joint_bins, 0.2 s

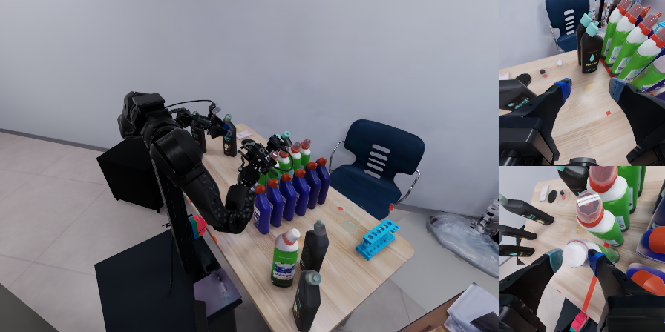R joints 22 28 -25 108 60 -21 -62, 338 -35 237, 50 58 -64, 31 -82 -49, 33. L joints 19 -51 -8 118 -51 -3 29, 327 193 263, 84 -33 -42, -36 -93 1, 51. Camera -120 -639 784, 44 66 -60, 83 -55 0

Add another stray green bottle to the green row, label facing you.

130 128 128 128 128 128 127 0 128 128 128 128 128 128 128 140
